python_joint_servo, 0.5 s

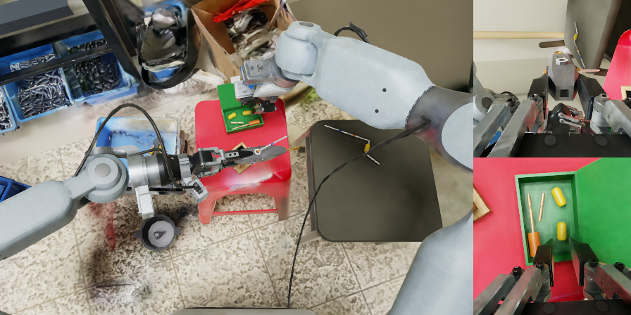R joints 57 72 -106 78 65 -17 -50, 559 -28 450, 7 28 -96, 98 18 12, 19. L joints 141 19 -90 -122 16 -24 -7, 390 -9 567, 22 -95 -21, -5 21 -98, 29. Camera 154 3 1285, 31 1 -95, 0 -100 -1
right.servo_j([0.990, 1.255, -1.849, 1.366, 1.129, -0.298, -0.875])
right.gripper.move(0.019)
left.servo_j([2.461, 0.333, -1.573, -2.128, 0.282, -0.413, -0.126])
left.gripper.move(0.029)

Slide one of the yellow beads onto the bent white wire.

right.servo_j([0.970, 1.267, -1.847, 1.365, 1.142, -0.313, -0.843])
right.gripper.move(0.020)
left.gripper.move(0.000)
